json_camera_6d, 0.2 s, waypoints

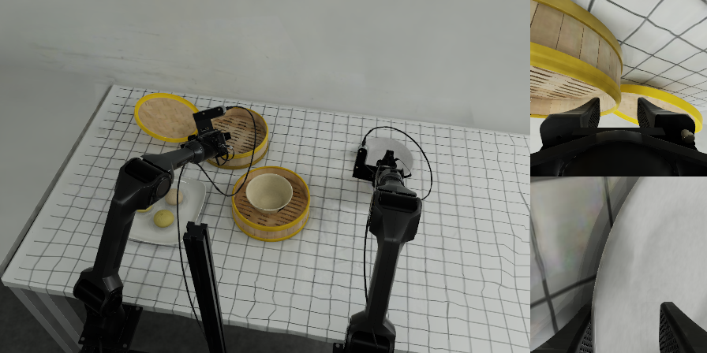R 349 -7 1451, 17 -6 98, 20 -98 -9, 30. L -188 -108 1459, -27 -11 96, -93 28 -23, 40. Camera 1137, 0 -64 -77
{"right": {"position": [0.349, -0.007, 1.451], "rotation": [-0.966, -0.210, 0.152, 0.198, -0.976, -0.091], "gripper": 0.030}, "left": {"position": [-0.188, -0.108, 1.459], "rotation": [0.241, 0.955, 0.176, -0.933, 0.278, -0.230], "gripper": 0.040}}

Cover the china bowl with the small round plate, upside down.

{"right": {"position": [0.349, -0.005, 1.451], "rotation": [-0.969, -0.193, 0.156, 0.183, -0.980, -0.079], "gripper": 0.030}, "left": {"position": [-0.188, -0.107, 1.460], "rotation": [0.242, 0.954, 0.179, -0.932, 0.279, -0.233], "gripper": 0.040}}
